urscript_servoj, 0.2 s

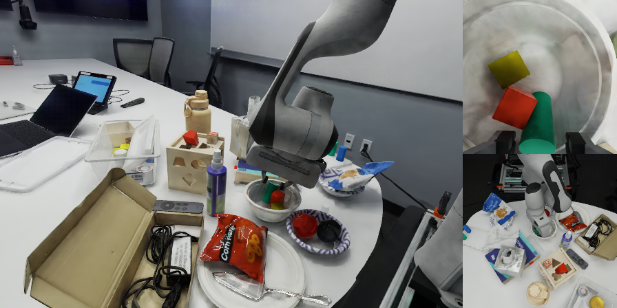R joints -23 32 36 -149 58 199 -128, 420 34 69, 24 7 -97, 83 50 24, 41. Camera 81 568 459, 62 -64 -44, -70 -71 6
servoj([-0.4078, 0.5531, 0.6335, -2.5974, 1.0154, 3.4693, -2.2343])
rq_move(121)

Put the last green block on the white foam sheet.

servoj([-0.4229, 0.6085, 0.6354, -2.5717, 0.9868, 3.4968, -2.2326])
rq_move(122)
